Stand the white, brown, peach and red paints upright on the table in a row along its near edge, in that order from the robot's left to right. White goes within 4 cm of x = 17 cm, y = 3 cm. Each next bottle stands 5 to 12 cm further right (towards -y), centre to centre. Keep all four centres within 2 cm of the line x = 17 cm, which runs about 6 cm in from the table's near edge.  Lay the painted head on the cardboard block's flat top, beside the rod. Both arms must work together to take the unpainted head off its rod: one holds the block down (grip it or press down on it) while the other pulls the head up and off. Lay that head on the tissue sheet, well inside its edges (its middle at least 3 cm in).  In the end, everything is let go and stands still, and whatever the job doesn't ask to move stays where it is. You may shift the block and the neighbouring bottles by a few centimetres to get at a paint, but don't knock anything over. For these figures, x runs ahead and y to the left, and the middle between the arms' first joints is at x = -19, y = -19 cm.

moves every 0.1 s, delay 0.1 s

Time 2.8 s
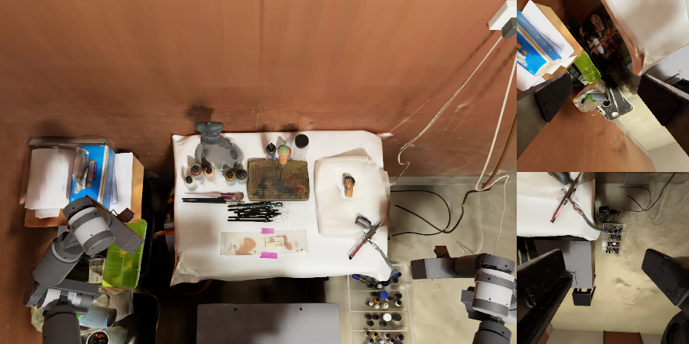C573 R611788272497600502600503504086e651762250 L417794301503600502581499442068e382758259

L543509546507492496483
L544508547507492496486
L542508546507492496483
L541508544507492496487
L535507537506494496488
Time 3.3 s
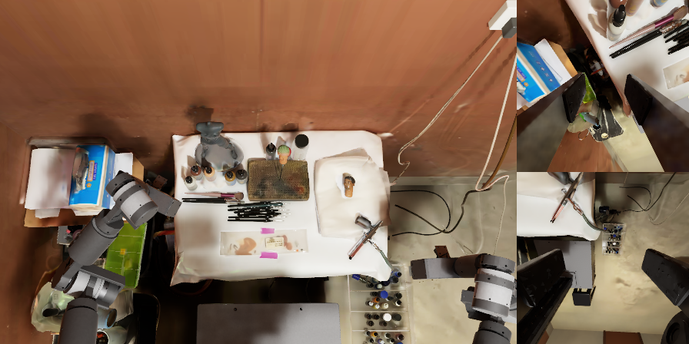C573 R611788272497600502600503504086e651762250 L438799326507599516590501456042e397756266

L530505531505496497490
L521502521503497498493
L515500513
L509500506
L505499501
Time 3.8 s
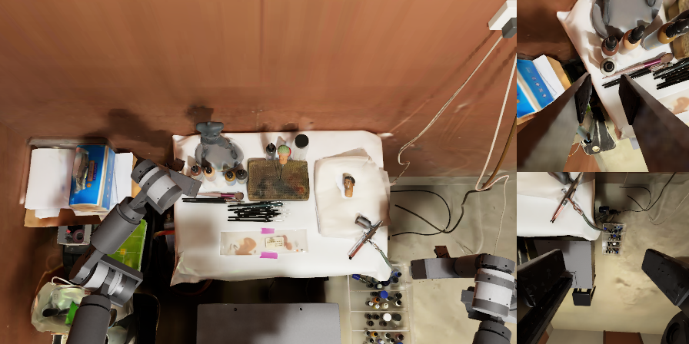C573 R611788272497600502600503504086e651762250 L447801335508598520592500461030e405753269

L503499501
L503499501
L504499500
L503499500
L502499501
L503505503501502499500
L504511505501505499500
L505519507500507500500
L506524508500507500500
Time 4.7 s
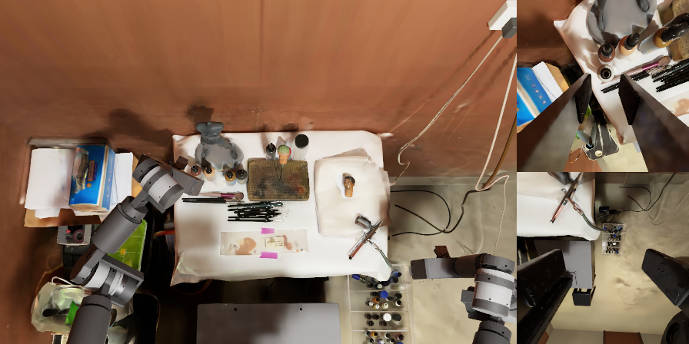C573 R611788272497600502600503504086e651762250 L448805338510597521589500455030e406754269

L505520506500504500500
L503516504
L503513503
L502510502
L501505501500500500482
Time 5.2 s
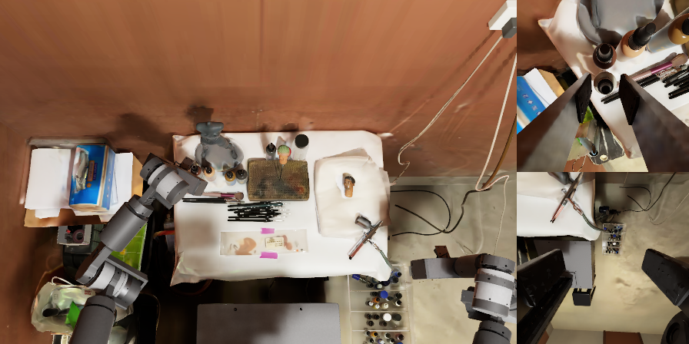C573 R611788272497600502600503504086e651762250 L450813341511597521588500452030e408756268

L500501500500500500482
L500500500500500499493
L500500500500500500494
L501500500500500500494
L501500500500500500504
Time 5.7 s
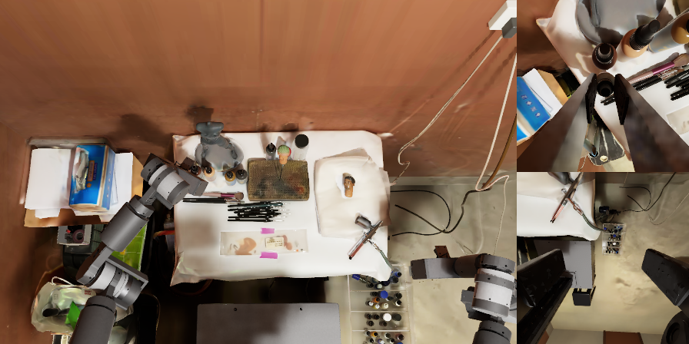C573 R611788272497600502600503504086e651762250 L450814341511597521588500452018e408756268

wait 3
L500492499
L501484497
L502483484
L503481474
L505487460501504500500
L507498447500507500500
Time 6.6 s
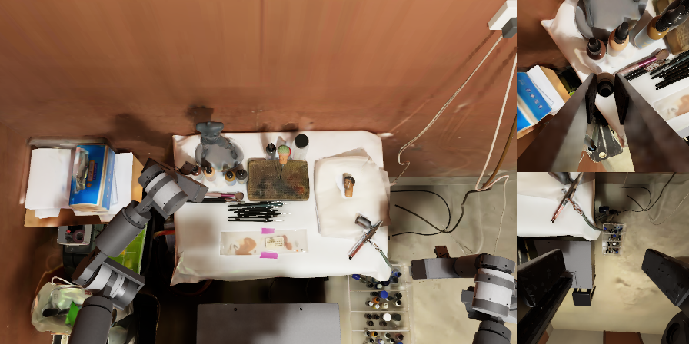C573 R611788272497600502600503504086e651762250 L452805332512597522587501451018e405758267

L507503441499513500500
L507503441500519500500
L506503443500520501500
L507503443500520501500
L506505449499518500500
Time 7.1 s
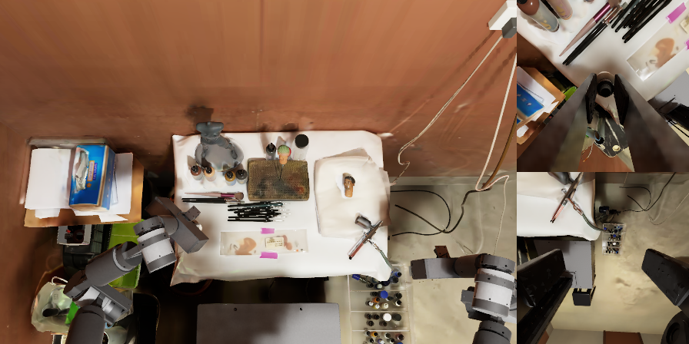C573 R611788272497600502600503504086e651762250 L457806299518597517566501425018e395769259

L505506456499515500500
L503514475500509500500
L500521492
L498516499e484493498
L499509500
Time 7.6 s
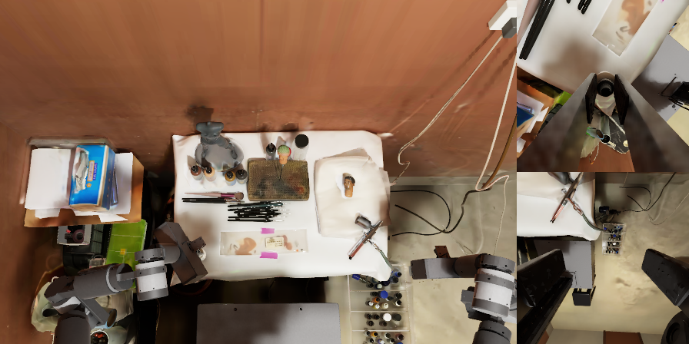C573 R611788272497600502600503504086e651762250 L459813286520597513554500416018e387768257

L500504500500500500514
L500501500500500500511e502503499
hold
hold
hold
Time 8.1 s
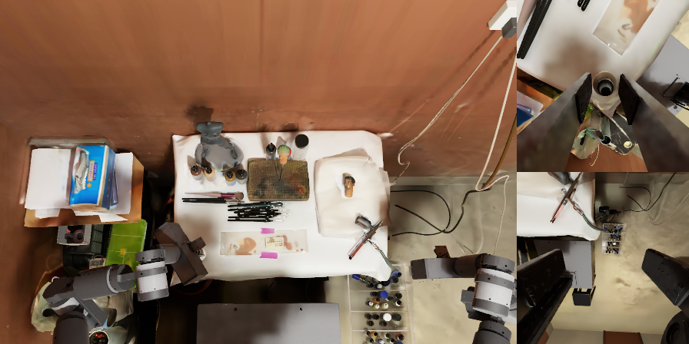C573 R611788272497600502600503504086e651762250 L459814287520597513555500416030e386767257

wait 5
L500490500
L500481499
L498472511
L496464524e513488511
L496477542500499500500e520500509
L496492559500498500500
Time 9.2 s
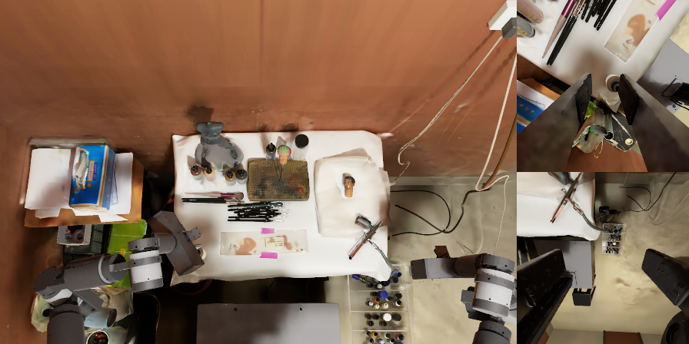C573 R611788272497600502600503504086e651762250 L457802297519597513555501416030e387756263

L494497564
L494496565500498500500
L495496563500497499500e531483514
L495496563e538478514
L496496553
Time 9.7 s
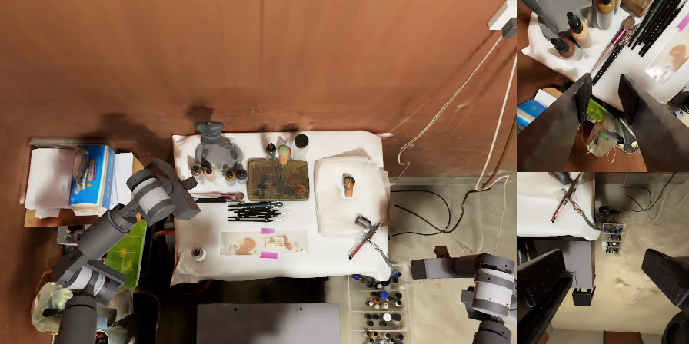C573 R611788272497600502600503504086e651762250 L452802331519597513557499418030e400748269

L498496545500498500500
L497497531
L501496519
L501498509
L501498502
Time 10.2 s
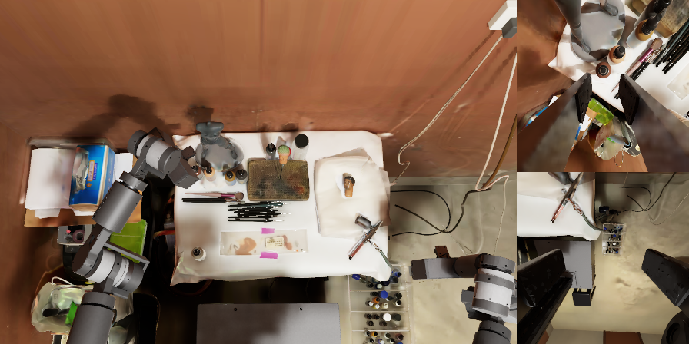C573 R611788272497600502600503504086e651762250 L451800346519597513559500419030e414735273

hold
hold
hold
hold
L501507501
L501513502
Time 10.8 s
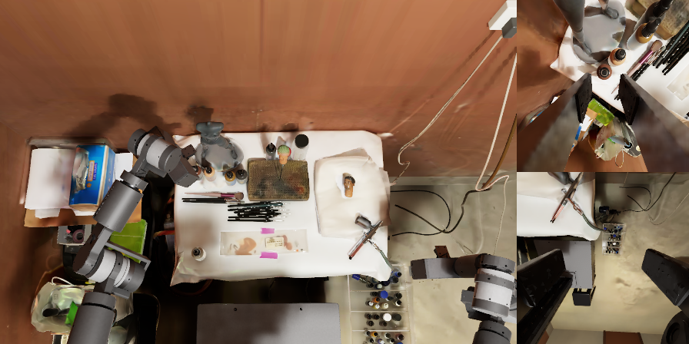C573 R611788272497600502600503504086e651762250 L452800347519597514559500419030e416734273

L502520503
L504527503
L504523502
L504517502
L503513501
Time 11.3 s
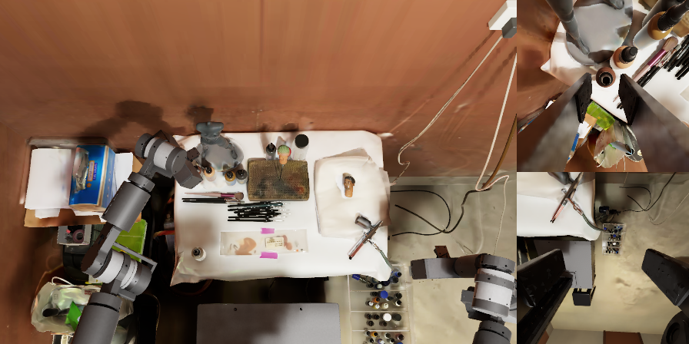C573 R611788272497600502600503504086e651762250 L453811348519597514559500419030e419736272

L503510501
L501505501500500500483
L501500500500500500483
L500499500500500500493
L500500500500500500494
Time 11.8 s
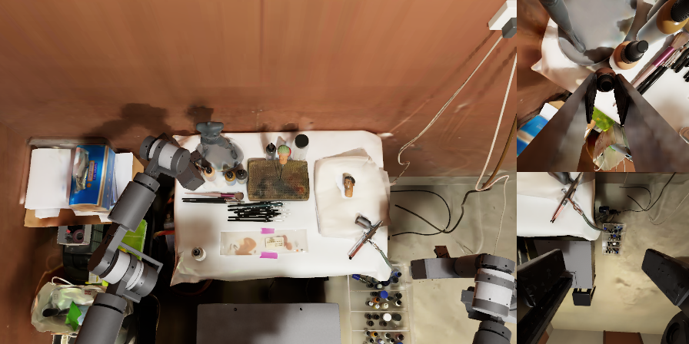C573 R611788272497600502600503504086e651762250 L453815347519597513559499419019e421737272

L500500500500500500494
L500500500500500500504
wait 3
L499492499
L499484498
L493482486
L489481473
L490491458
L497499446
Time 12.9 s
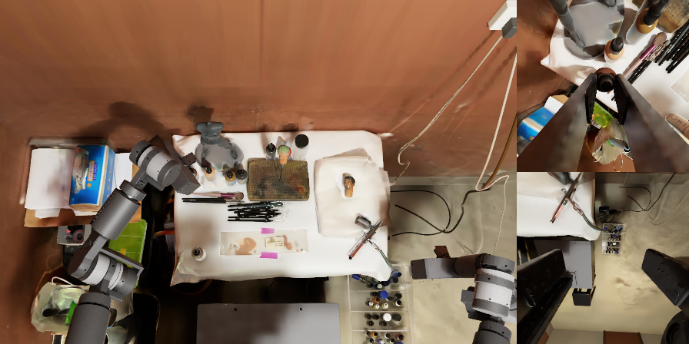C573 R611788272497600502600503504086e651762250 L451804338519597515559501420019e407747270

L510504443e479539485
L522505446e497533488
L526503448
L527503448
L527503447
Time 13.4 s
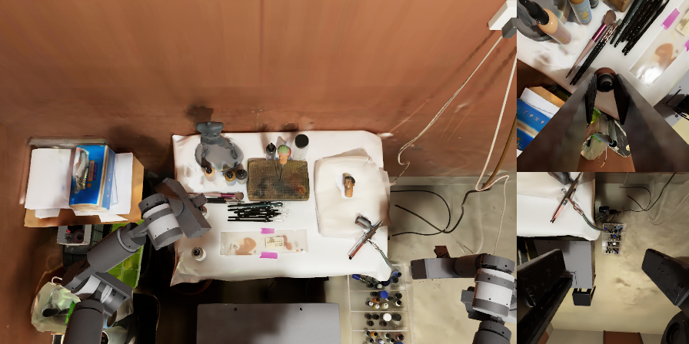C573 R611788272497600502600503504086e651762250 L463806308519597514559500420019e401763264

L529502447
L525503453e524525491
L522505458e528527488
L512514477
L504521492
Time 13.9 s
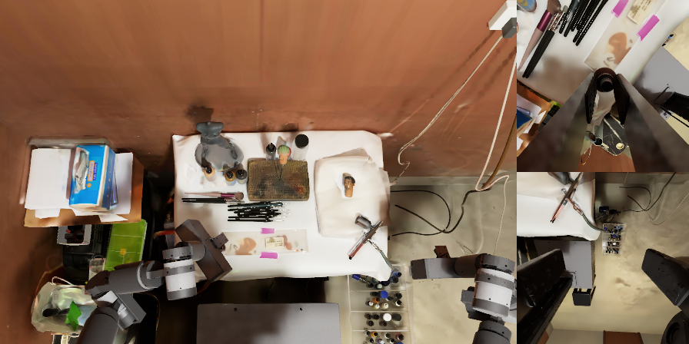C573 R611788272497600502600503504086e651762250 L475809286519597514558500419019e409774259

L500516498
L500510500e509516489
L500505500500500500514e510513491
L501502499500499500511
hold
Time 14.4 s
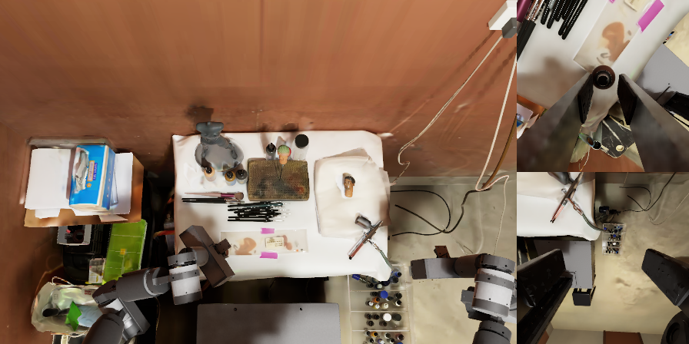C573 R611788272497600502600503504086e651762250 L475815285519597514559500419031e411780256

hold
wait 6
L500490500
L500480500
L497470511
L495465522e511479514
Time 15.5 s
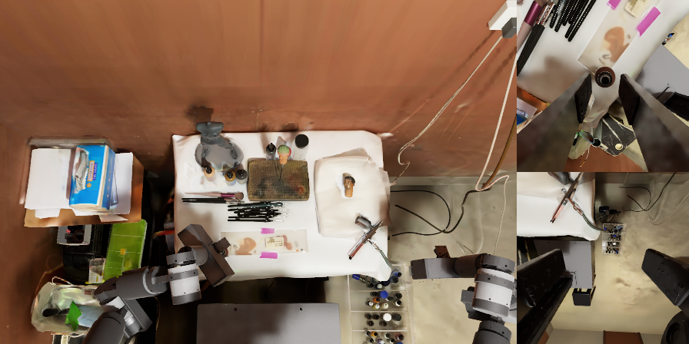C573 R611788272497600502600503504086e651762250 L474807287519597514559500419030e412776258

L491478543e503478514
L488493560
L486497564
L486496565
L487496564
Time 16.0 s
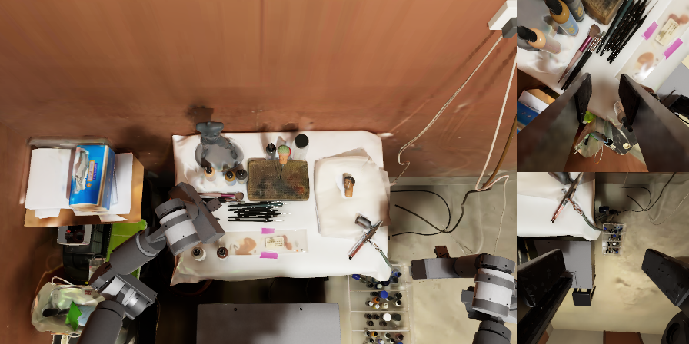C573 R611788272497600502600503504086e651762250 L468801313518597514559500419030e413763265

L487495564
L490495555
L492495546
L494496531
L498496519
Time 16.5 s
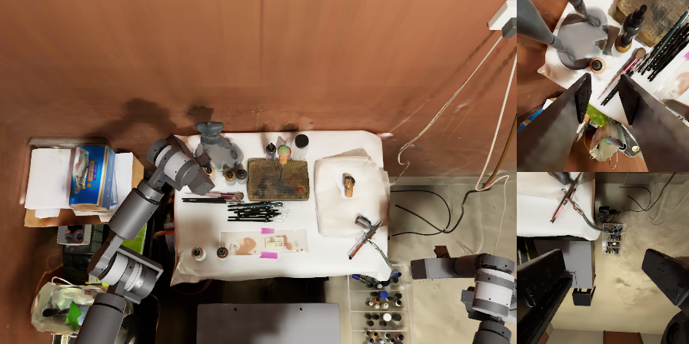C573 R611788272497600502600503504086e651762250 L461800343518597514559500419030e420741272

L500497509
L501497503
hold
hold
hold
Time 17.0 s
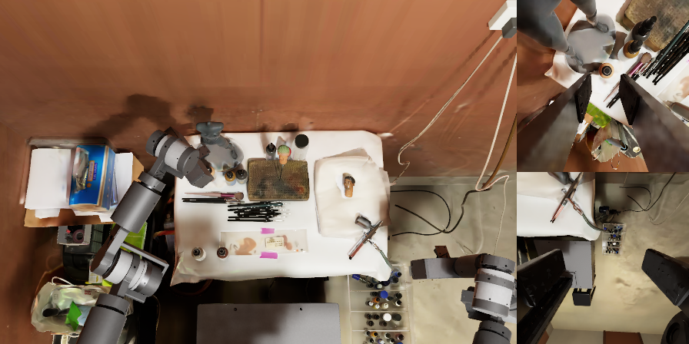C573 R611788272497600502600503504086e651762250 L461800346518597514559500419030e424734272

hold
L502507500
L503514501
L505521502
L506527502
L505524502
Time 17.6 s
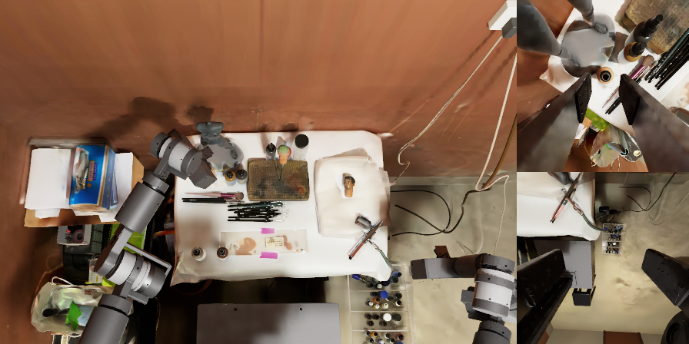C573 R611788272497600502600503504086e651762250 L463807346519597514559500419030e427735272

L504518502
L503512502
L503509501
L502505501499501500482
L500501501499501500482
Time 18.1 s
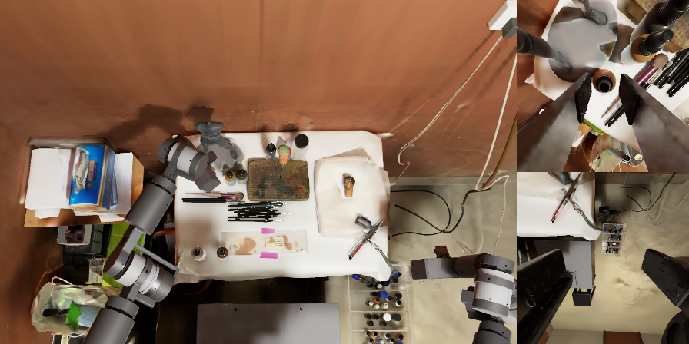C573 R611788272497600502600503504086e651762250 L464815347519597514559500420025e431734271

L500500501499501500494
L500500501499500500494
L501500500499500500494
L501500500499500500504
hold
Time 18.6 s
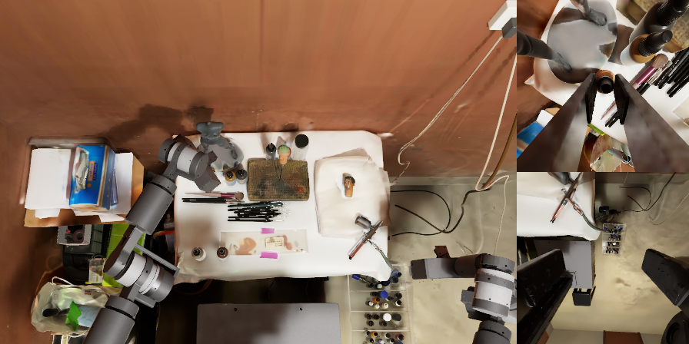C573 R611788272497600502600503504086e651762250 L464815347519597514559500419019e430734271

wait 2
L501491498
L501481497
L508479482
L515482466e452562500
L521491444e457565494
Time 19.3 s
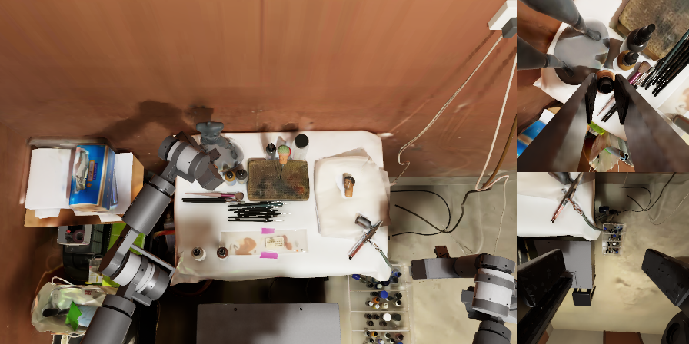C573 R611788272497600502600503504086e651762250 L468806343520597514560500420019e426741271

L524500430e471557489
L525504429e486545487
L524505436
L524504440
L525503440
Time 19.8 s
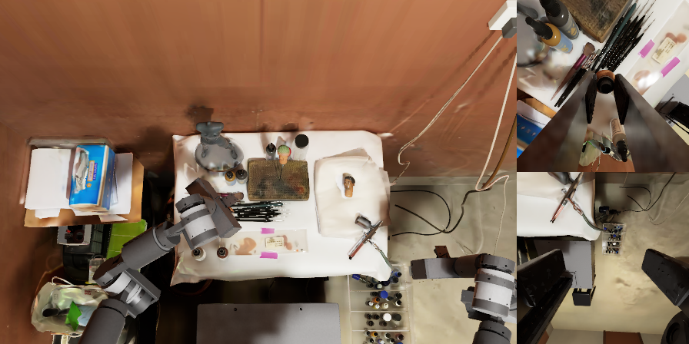C573 R611788272497600502600503504086e651762250 L481806311519597514560500420019e417762266

L525501444
L522503448
L515513466e515522485
L506523486e507523484
L502518494
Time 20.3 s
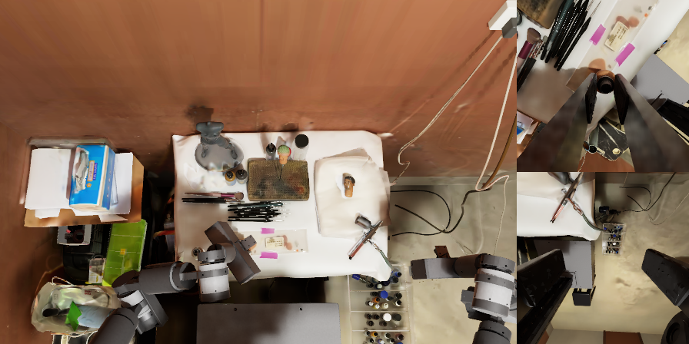C573 R611788272497600502600503504086e651762250 L492811286519597514559500419019e424773260

L500512498
L500505500500500500514
L500501500500500500511e503504497
Le503503497
hold
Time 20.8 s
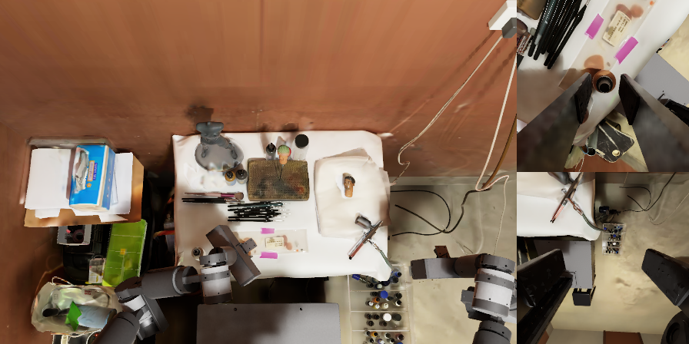C573 R611788272497600502600503504086e651762250 L492814286519597514559500419030e425777258

hold
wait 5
R496503507501501500500 L500491500
R491505514503501500500 L500482500
R484509523505502499494 L498471506502496499500
R479512532507503498494e488501508 L495462511503493497500
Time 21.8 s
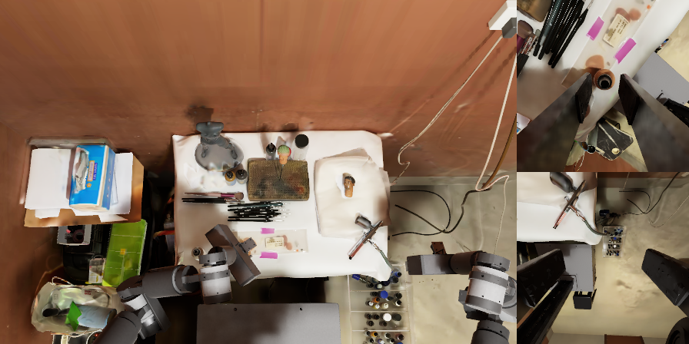C573 R607790278497600507600502502082e648763252 L491808287519597516561501421030e425775258

R474515539509504499493e483504509 L489470522506486494488
R471518546510505499494 L484479532508479493488
R469519548510504498492 L484485530507481494490
R469518548510504498494 L487490524506484494492
R468518548510505498492e466512509 L491493517505489496494
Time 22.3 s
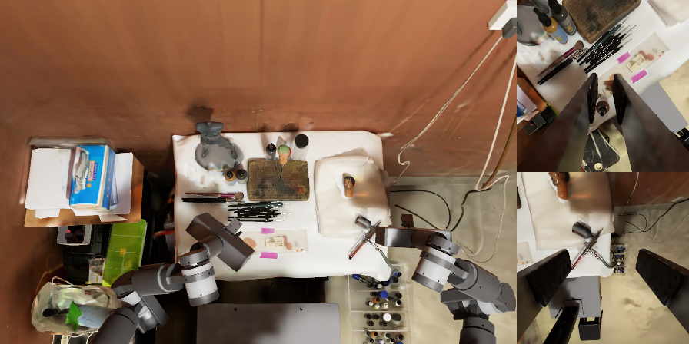C573 R591800302501597525600500494071e637765257 L485795300522591534582501443014e423773260

R468519549511505498494e464513508 L494496511503493498500
R469518547511504498493 L498498505501497499500
R470517546510504498494
R475515537508504499494
R479511530506503499500e473507502
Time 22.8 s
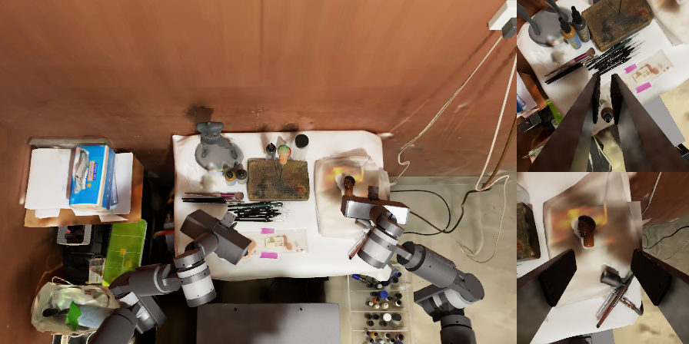C573 R577809324507591540599499486059e622768260 L483794303521590538586501448011e422773260

R486508521504502499500e477508500
R490505512503501500500
R496502506
hold
hold
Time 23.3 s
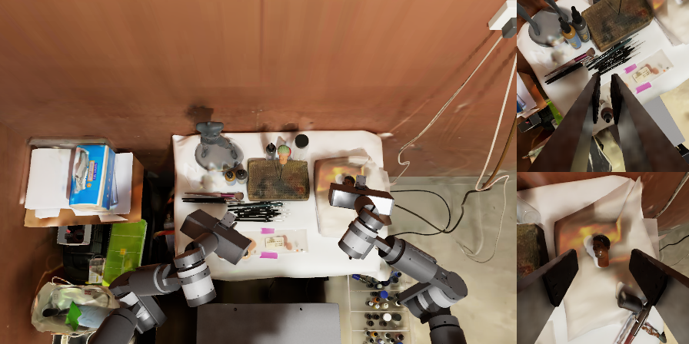C573 R571811333509589546599499483056e614769261 L483794303522590538586501448011e422773260

hold
R500507503
R500514507
R500522511
R500529514
R500526512e491510494
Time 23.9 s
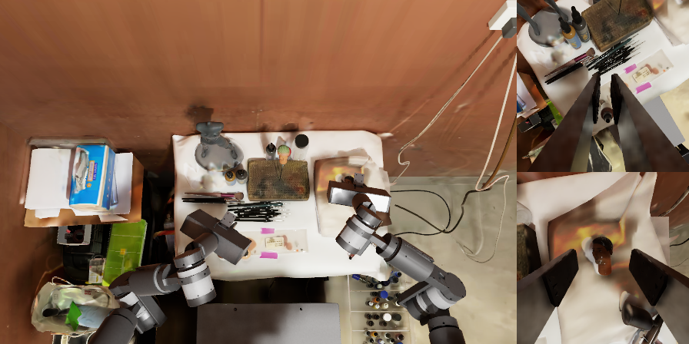C573 R571821338509588546598499483056e613771260 L483794303522590538586501448011e422773260

R501521510e491509495
R500515507
R501511505
R501506503500499500471
R500501501500499500471
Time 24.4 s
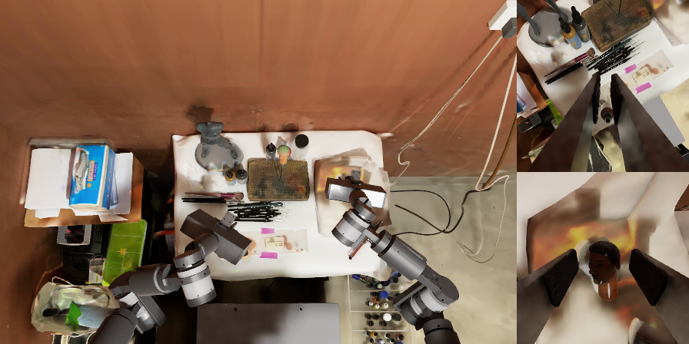C573 R572828341509588546599499483046e611774259 L483794303522590538586501448011e422773260

R500500500500500500490
R500500500500500500493
R500500500500500500493
R500500500500500500493
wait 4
R500492500
R500483500
R492473501500498500490
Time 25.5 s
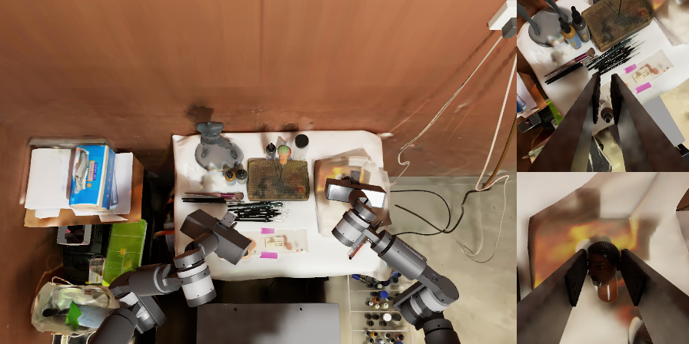C573 R571826341508589546599499484034e610773259 L483794303522590538586501448011e422773260

R484468502500495500490
R463478503500488500490
R446490504500483500490e470490505
R440496505500482500490e466491503
R439498504500482501490
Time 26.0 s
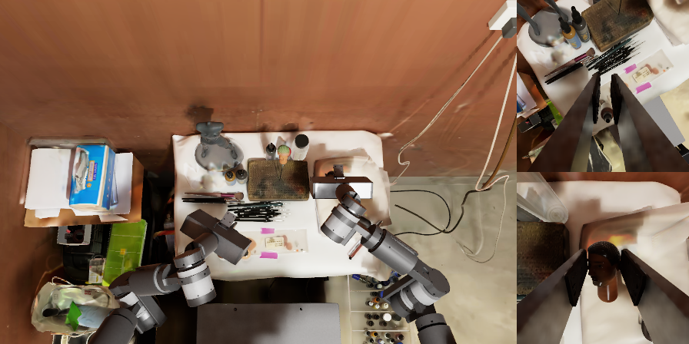C573 R554816342500589546600498504034e602767263 L483794303522590538586501448011e422773260

R446499503500483501490
R452501503500485500490
R472510502500492500490
R490519500
R497516500
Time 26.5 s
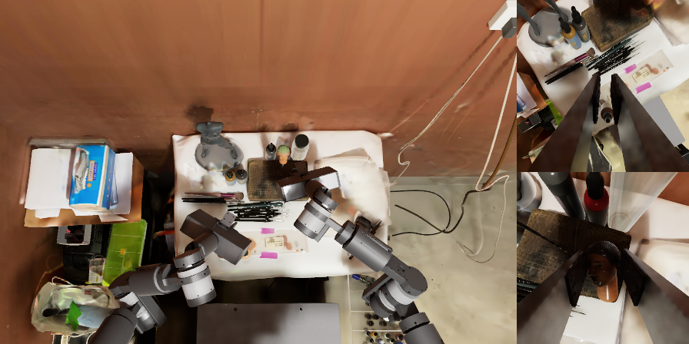C573 R531820344488589544596499527034e588761263 L483794303522590538586501448011e422773260

R499510500
R500504500500499500517
R500501500500499500517
R500500500500500500506
hold
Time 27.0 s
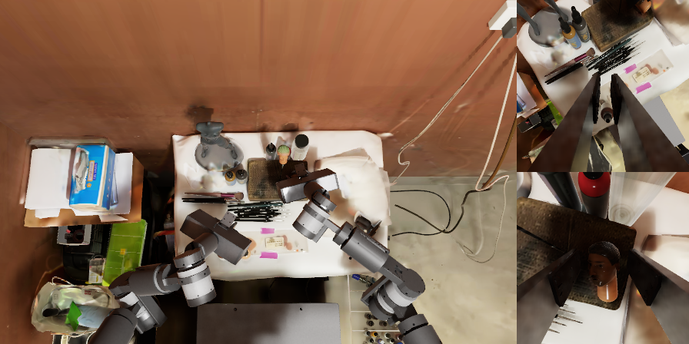C573 R531822344488589544596499528050e588763262 L483794303522590538586501448011e422774260

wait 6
R501492496
R502484492
R504472487503499501500 L504504505501499499500
R504462484506498503500 L508508511502498499500
R503461489514496507500 L513515520504497498500
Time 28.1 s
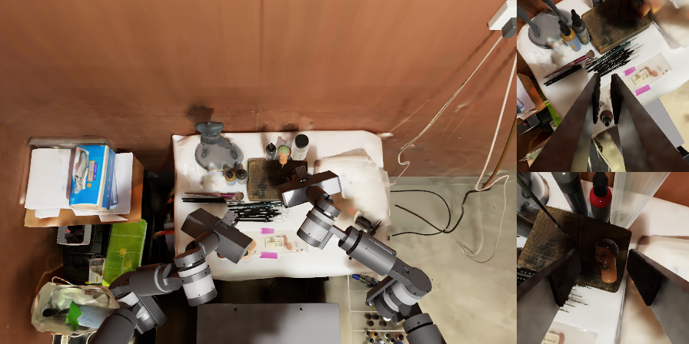C573 R531810339484586548595500530050e595766261 L485796305522589539587501450011e423774259

R500463495522493510500 L518518526505497497500
R500470497524492511500 L524523533506496497500
R498473499524493511500 L528527539507495496500
R498473501524493511500 L528528539507496496500
R497474500524492511500 L527527538507496496500
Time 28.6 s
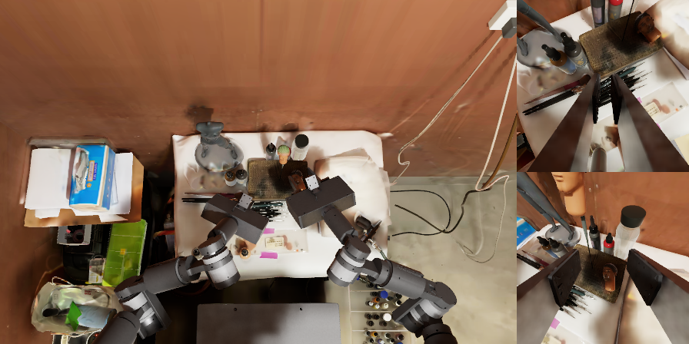C573 R530792338461552576590504544050e613781252 L497808324524582552590501457011e426777257

R498476500523493510500 L522523531505496497500e519504493
R497475498522493510500 L519517525505497498500e518502494
R498479498519493509505 L513511517504498498500
R499483499516495508505 L508507511
R499489499511497505500 L504504505
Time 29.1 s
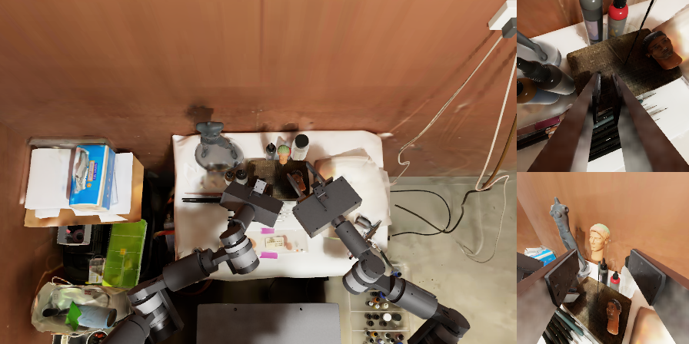C573 R528780338445515582583501555054e623791239 L506817336524577559592501461011e432778255

R498493498507497503500
R499496500503499501500
hold
hold
hold
